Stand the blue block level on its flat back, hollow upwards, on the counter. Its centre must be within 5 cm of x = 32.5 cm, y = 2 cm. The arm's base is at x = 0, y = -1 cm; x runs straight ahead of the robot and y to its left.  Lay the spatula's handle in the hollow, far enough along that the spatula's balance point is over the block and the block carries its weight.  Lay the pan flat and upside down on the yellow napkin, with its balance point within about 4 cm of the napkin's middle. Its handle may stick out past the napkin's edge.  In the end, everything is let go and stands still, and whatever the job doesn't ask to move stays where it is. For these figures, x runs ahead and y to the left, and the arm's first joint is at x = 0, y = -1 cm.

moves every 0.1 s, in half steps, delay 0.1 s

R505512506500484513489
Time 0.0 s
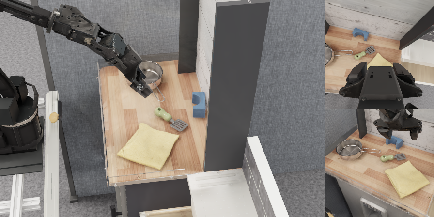C543 R494670448557582503472516595051

R510520513499468524489
R518536526503446535493
R522542534508428542500
R523546535519420537500
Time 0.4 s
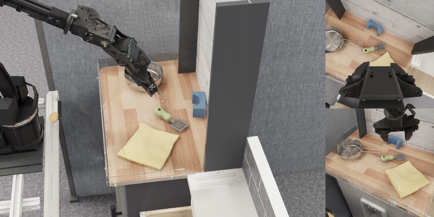C543 R496676453537591518441508580041

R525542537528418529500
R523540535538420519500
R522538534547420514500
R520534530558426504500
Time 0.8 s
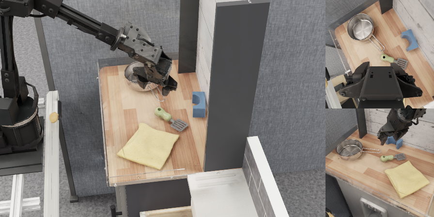C543 R499684463498587550406482527041

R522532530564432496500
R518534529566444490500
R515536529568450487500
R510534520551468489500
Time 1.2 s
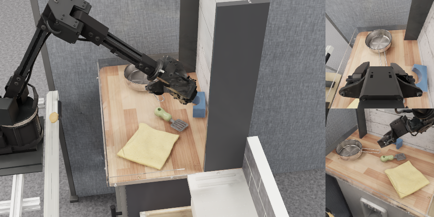C543 R502690471469558576405488471041

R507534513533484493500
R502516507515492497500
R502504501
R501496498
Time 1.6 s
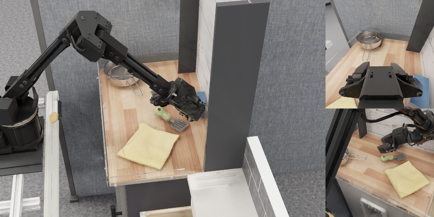C543 R502696473463543582409498459040

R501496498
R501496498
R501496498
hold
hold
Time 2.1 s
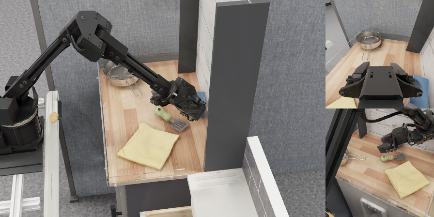C543 R503695473462543582409498459040

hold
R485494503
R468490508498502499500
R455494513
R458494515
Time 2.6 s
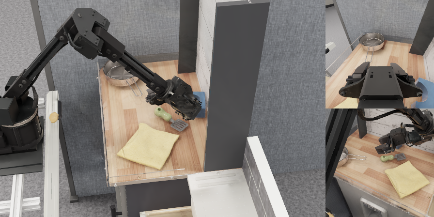C543 R499694474461542582409498458040

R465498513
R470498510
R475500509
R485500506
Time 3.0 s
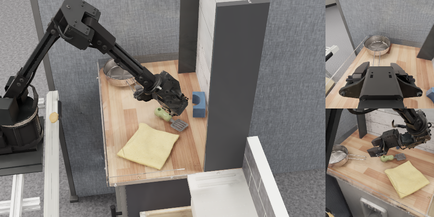C543 R492693476461542582409498458040

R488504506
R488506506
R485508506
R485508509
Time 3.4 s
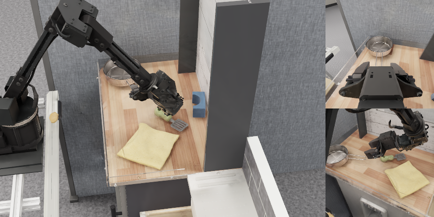C543 R490694477461542582409498458040

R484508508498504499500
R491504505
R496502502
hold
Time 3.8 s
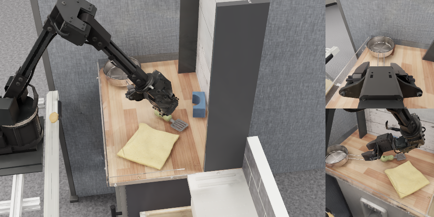C543 R488695478462542583409499459040

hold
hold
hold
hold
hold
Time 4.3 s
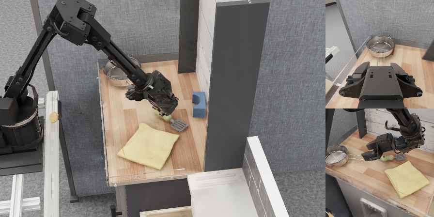C543 R488695478463542583409499459040

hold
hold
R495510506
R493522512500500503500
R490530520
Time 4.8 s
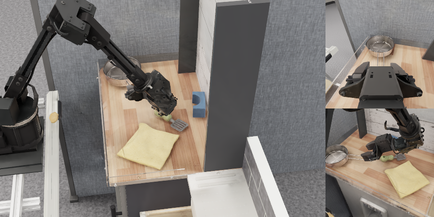C543 R488696478464543583408500460040

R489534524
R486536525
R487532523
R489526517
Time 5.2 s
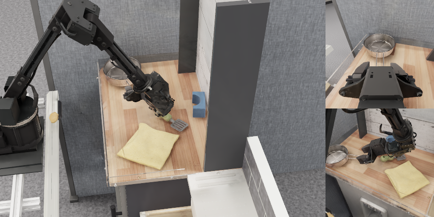C543 R487701483464543583408500460040

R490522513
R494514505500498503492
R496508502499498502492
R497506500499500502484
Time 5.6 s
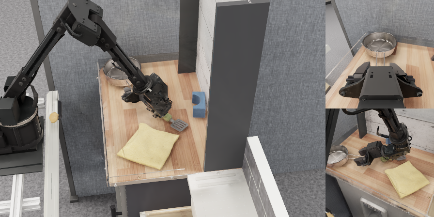C543 R485704485463543583409500459035

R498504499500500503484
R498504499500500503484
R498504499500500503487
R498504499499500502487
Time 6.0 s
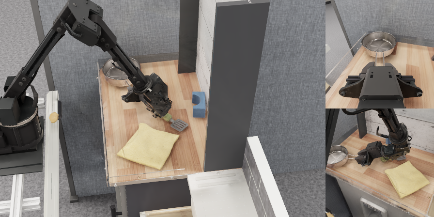C543 R485704485463543582409500459019

R498502499499500502492
R500502500502500501492
R497486500502498501492
R496472499
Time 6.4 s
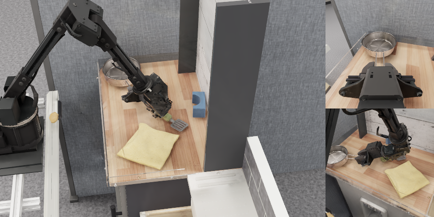C543 R485704485463543583409499459019

R501452496
R503436492501502498490
R505452494
R502478497
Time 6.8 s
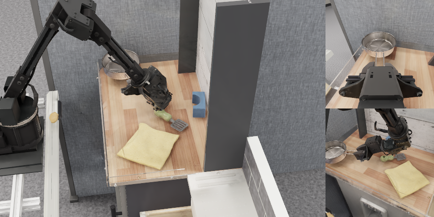C543 R485697485463542583408499460019

R501492496
R501492496
R501490496
R501490496
R500492497
R501494498
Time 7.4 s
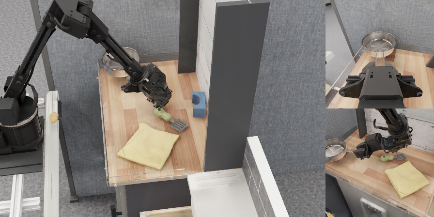C543 R485696485463542583408499460019

hold
hold
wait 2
R489488494494478495490
R480478490487456490490
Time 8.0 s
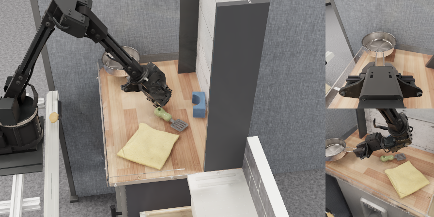C543 R484695484461543582409499457019

R474462475471432485490
R469452461459414481490
R476452456442416483490
R481456455430424486490
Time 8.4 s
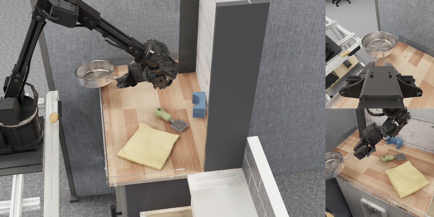C543 R477689475433561542440487421019

R492462458420436486490
R499468459415446483490
R505472461410456476490
R508474463406462471490
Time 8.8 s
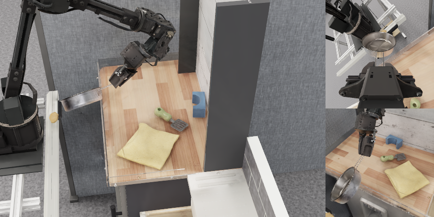C543 R476682463435570470471441425019

R515480471409468461490
R520486477413470453490
R525492484426472438490
R529500489438472427490
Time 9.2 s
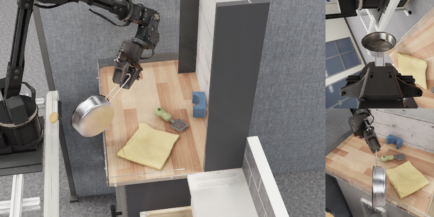C543 R480676455467549419455417468019

R532510494453472416490
R534516496465470410490
R533522500484472409490
R532528504498472410490
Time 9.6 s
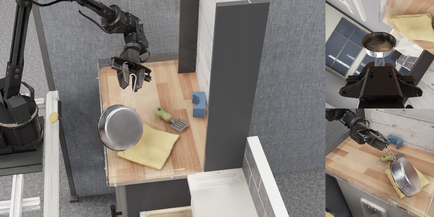C543 R486676452505527404413454482019

R525536507507476432490
R517542508509480456490
R510538507504488478490
R504532508501492496490
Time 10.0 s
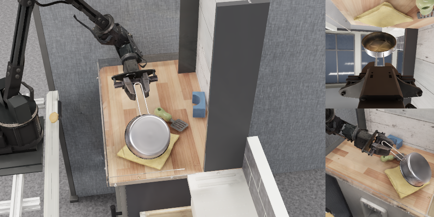C543 R491682452528522407404498471019

R501534518503494500490
R499538527504496501490
R496552535505496504490
R495560539505496504490
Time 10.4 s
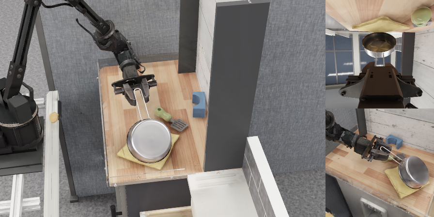C543 R490687454530521407405500469019

R496570538505496504490
R496574532505496504490
R498566526505496504490
R500558520505496504490
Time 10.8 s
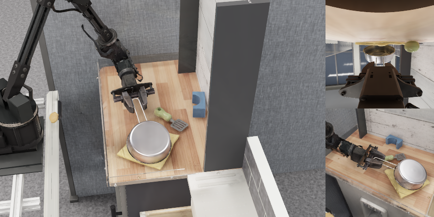C543 R489698458530521407405500469019

R501536516506496502490
R500522513506496502490
R501514511
R503512512
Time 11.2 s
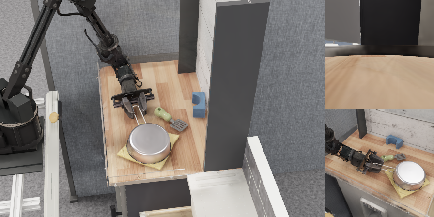C543 R489702459531521407405500469019

R503514510
R503514510
R503510510
R501506508
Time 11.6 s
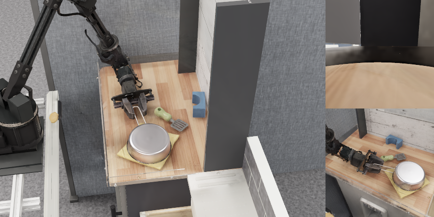C543 R489703460531522407405500468019

R501504506
hold
hold
hold
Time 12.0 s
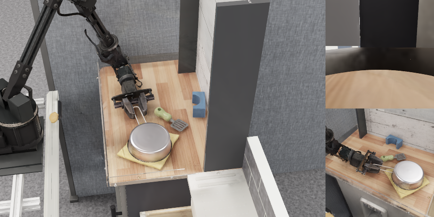C543 R489704461532523408405500468019

hold
R500498500500500500517
R500500500500500500517
R498496499498500499513
R500496497
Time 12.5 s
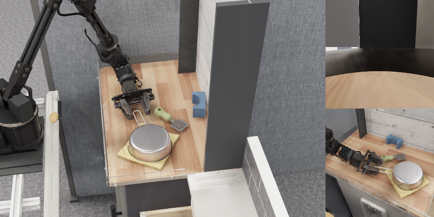C543 R489704461532524409406500467034

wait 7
R499482494499502502500
R499466489498504503500
R505460494507508513500
R511458496517510523500
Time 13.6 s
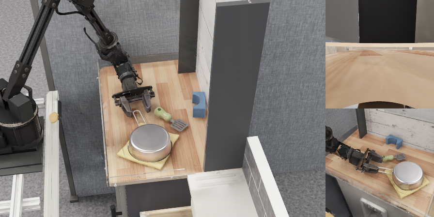C543 R489702461531526409406498467035

R521472496536514538500
R528488499551516552500
R539494502564508554500
R543496503574500552500
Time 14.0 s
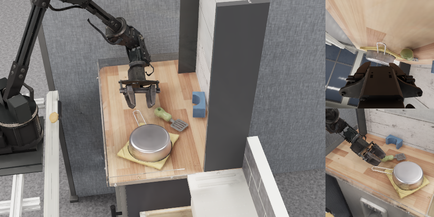C543 R491698461509554417409470470035

R548492504578490540500
R552488505581484529500
R553488503577480519500
R554490501572478508500
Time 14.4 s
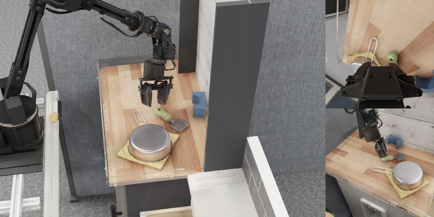C543 R499699464490590458426465442035

R541502496550484501500
R527512491530494498500
R514510495516498499500
R508504493
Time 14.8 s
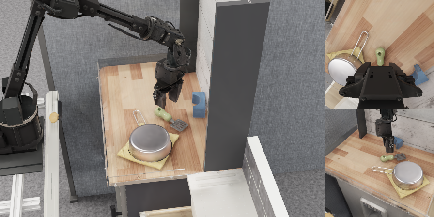C543 R505699465490599487435484426035

R505502494
R505500496
R505500496
R505500496
R505500496
hold
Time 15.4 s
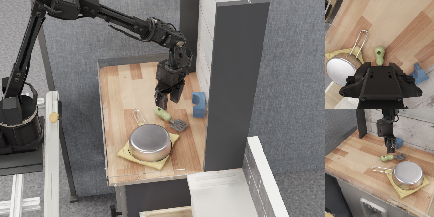C543 R506699465490599489434485426035

hold
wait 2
R495516496500502500500
R489532494499506502500
R486544489498504503500
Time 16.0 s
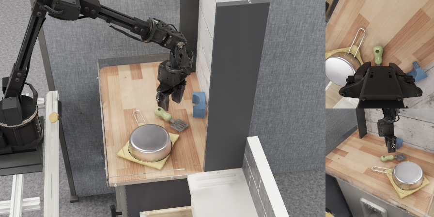C543 R507700465492599490434487426035

R484552485496502505500
R487542490
R486534492
R490518497498500503494
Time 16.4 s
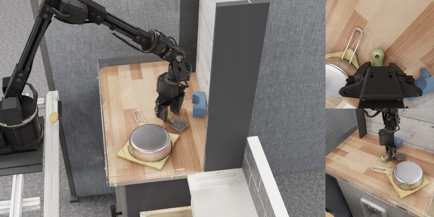C543 R506708464492599490433487427035

R490508497498500503494
R492504497498502503487
R491506498498500503487
R490506497499500504487
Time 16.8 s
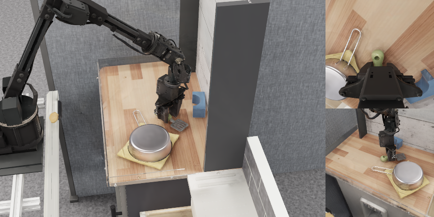C543 R506709463492599490433487427023

R490504497498500503489
R494504498499500502490
R494504498499500502494
R494502498499500502494
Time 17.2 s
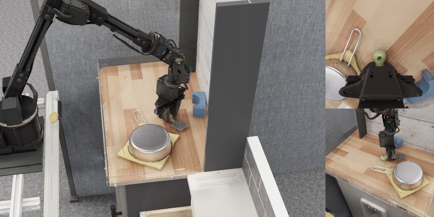C543 R506709463492599490432487427018

R499484502502500501494
R502466504503500500504
R505446504
R508432503
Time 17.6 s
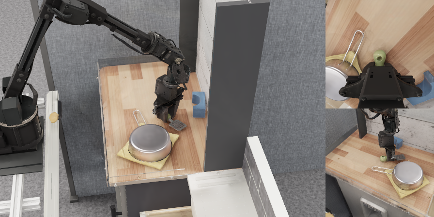C543 R504708463489599489433485428018

R510450503502500494500
R513474503502500494500
R513484503
R512486501
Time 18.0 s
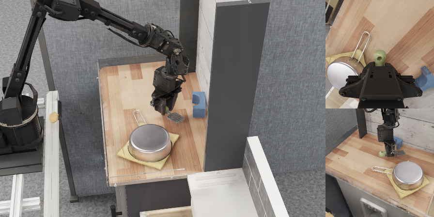C543 R503702463488599489432484428018

R512486501
R512486501
R509488502
R506492502
R503496500
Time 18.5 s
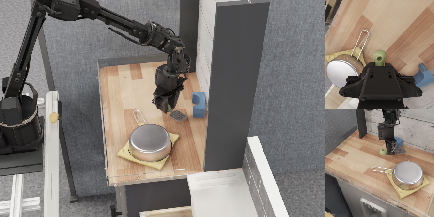C543 R505701463490599489432485428018

hold
hold
R496504528499490502500
R492508557499480504500
R486510593500466503500
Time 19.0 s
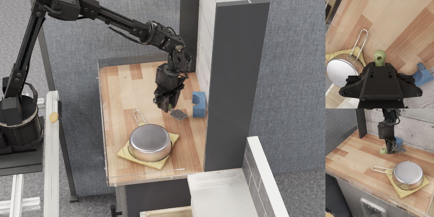C543 R505700465491599489434486427018

R481510619499456502500
R477520619499456502500
R477526611501460498500
R482538569500474500500
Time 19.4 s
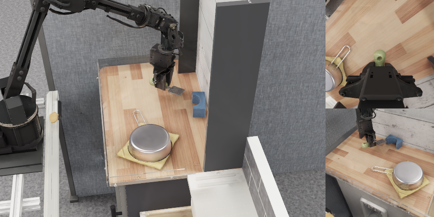C543 R502701485494599487455486412018

R485548536497482500500
R491544515497492500500
R491536505
R492524507
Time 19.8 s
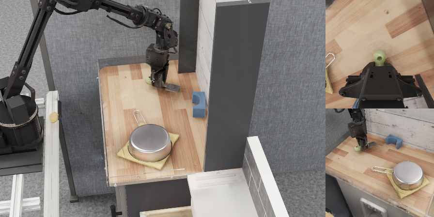C543 R501707491495599487463486408018

R494514505
R494510505
R494510505
R494510505
R494510505
R494508505
